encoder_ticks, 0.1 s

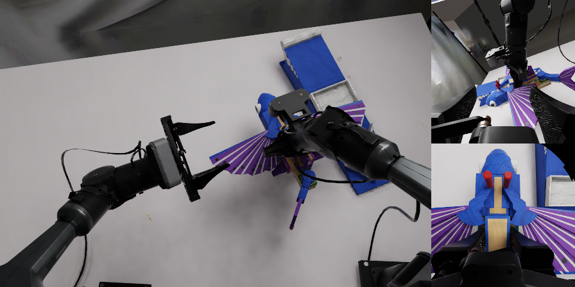R joints 34 86 -59 -12 44 26, 306 -124 150, 38 12 -92, 28 -96 -1, 31. L joints -12 82 -37 72 -56 -19, 263 39 258, 32 -94 -14, -84 -22 -49, 78. Camera -4 -1 843, 42 6 -91, -8 -99 -10
2433,3027,1380,1911,2554,2339,31,1916,2979,1632,2869,1407,1831,78

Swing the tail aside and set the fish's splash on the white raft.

2434,3063,1322,1856,2561,2426,0,1862,2978,1689,2785,1452,1880,75
